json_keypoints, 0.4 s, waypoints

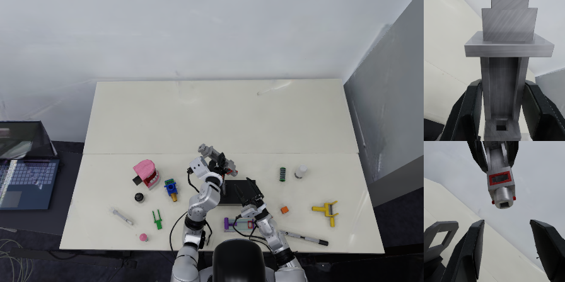R 317 -44 165, 81 50 30, 25 -76 60, 45. L 390 38 228, 92 -19 -33, 12 -67 73, 34. Camera -9 57 1138, 45 0 -89, -2 -100 -1
{"right": {"points": [219.7, -104.8, 129.1, 308.9, -19.7, 145.4, 325.1, -69.0, 184.5]}, "left": {"points": [279.5, 60.7, 267.7, 393.7, 19.7, 247.5, 387.0, 56.1, 208.1]}}

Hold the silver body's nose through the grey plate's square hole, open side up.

{"right": {"points": [241.3, -84.1, 124.9, 331.9, -0.2, 139.8, 339.6, -43.2, 189.3]}, "left": {"points": [278.8, 51.5, 238.1, 390.3, 19.1, 206.5, 388.1, 32.2, 191.5]}}
